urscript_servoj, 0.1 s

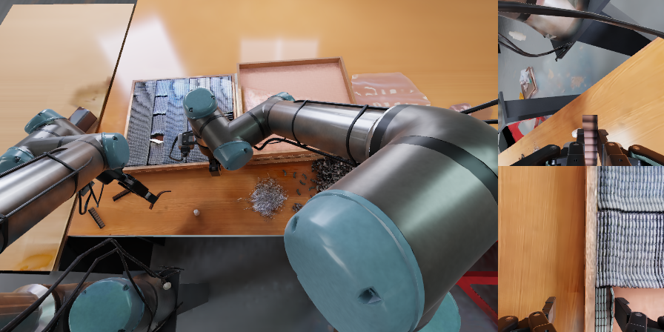R joints 125 -63 104 -131 -90 122, 407 134 29, 0 -1 -100, 100 6 -1, 67. L joints 94 -88 132 -104 -125 46, 270 312 91, -37 -60 -71, 37 60 -71, 18. Camera 48 24 787, 42 1 -91, -1 -100 -2
servoj([2.1775, -1.0917, 1.8157, -2.2867, -1.5669, 2.1219]) # right
rq_move(61) # right
servoj([1.6484, -1.5369, 2.3093, -1.8088, -2.1819, 0.8038]) # left
rq_move(204) # left

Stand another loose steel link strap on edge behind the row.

servoj([2.1774, -1.1489, 1.8714, -2.3774, -1.5677, 2.0263]) # right
rq_move(255) # left
